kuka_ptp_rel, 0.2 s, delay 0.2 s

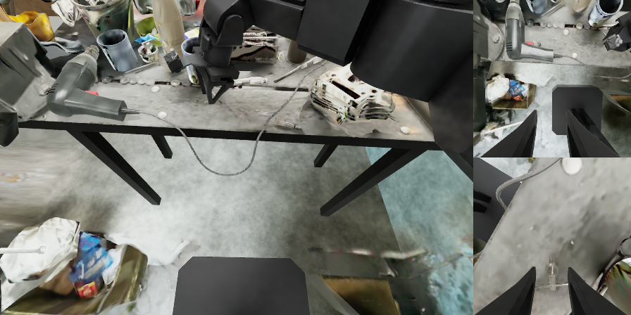R joints -78 -3 87 -44 -56 71 50, 597 96 29, -13 26 -96, 87 49 2, 34. L joints 127 -66 -100 133 99 66 -89, 443 297 301, 35 1 -94, 1 -100 -1, 31. Torso joints 12. Base. Camera 214 22 394, 50 1 -87, 2 -100 0

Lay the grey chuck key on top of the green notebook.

R: PTP_REL {A1 0.00, A2 -0.12, A3 0.96, A4 0.13, A5 0.94, A6 -0.19, A7 -1.18}
R: GRIP(34.3)
L: GRIP(31.0)
